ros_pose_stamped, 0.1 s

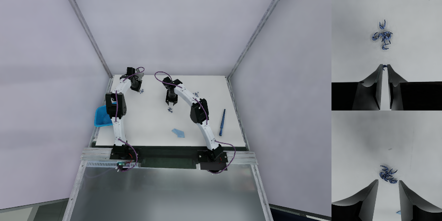R 404 -14 55, 21 1 -98, -9 -100 -3, 39. L 528 271 67, 48 -18 -86, -35 -94 0, 13. Camera -161 13 952, 49 2 -87, 3 -100 0
right_pose: {position: {x: 0.4040, y: -0.0139, z: 0.0552}, orientation: {x: -0.993, y: 0.047, z: -0.104, w: 0.011}}
right_gripper: {position: 0.0390}
left_pose: {position: {x: 0.5278, y: 0.2712, z: 0.0666}, orientation: {x: 0.949, y: -0.169, z: 0.262, w: 0.049}}
left_gripper: {position: 0.0127}

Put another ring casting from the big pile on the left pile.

right_pose: {position: {x: 0.4039, y: 0.0037, z: 0.0599}, orientation: {x: -0.979, y: -0.152, z: -0.130, w: 0.030}}
right_gripper: {position: 0.0393}
left_pose: {position: {x: 0.5269, y: 0.2713, z: 0.0637}, orientation: {x: 0.950, y: -0.168, z: 0.260, w: 0.048}}
left_gripper: {position: 0.0000}
